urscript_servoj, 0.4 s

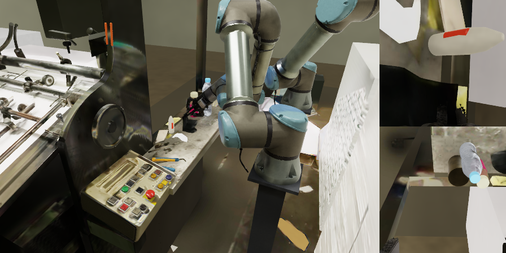R joints 46 -128 110 -96 -71 -40, 372 -366 427, 49 -2 -87, 1 100 -2, 88. L joints 26 -44 113 -173 -46 26, 540 -81 -70, 70 15 -69, 70 4 72, 9. Camera -30 1065 564, 38 -79 -49, -90 -43 0
servoj([0.8006, -2.2330, 1.9228, -1.6713, -1.2387, -0.6929]) # right
rq_move(0) # right
servoj([0.4497, -0.7608, 1.9755, -3.0265, -0.8097, 0.4469]) # left
rq_move(230) # left

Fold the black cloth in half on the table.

servoj([0.2897, -0.6702, 2.0481, -3.0698, -0.6013, 0.2549]) # left
rq_move(255) # left
